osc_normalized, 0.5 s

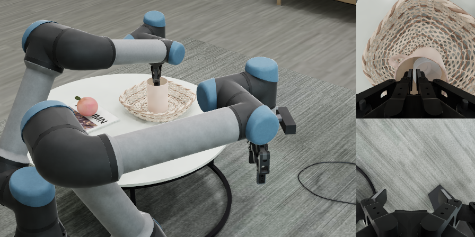R 332 -255 255, 2 -2 -100, -68 -73 0, 85. L 744 472 110, 17 14 -98, -75 -63 -22, 6. Camera -728 -910 1120, 65 57 -50, 66 -76 0

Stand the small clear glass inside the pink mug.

[0.000, 0.000, 0.000, 0.000, 0.000, 0.000, -1.00, -0.001, -0.002, -0.003, 0.000, 0.000, 0.000, 1.00]
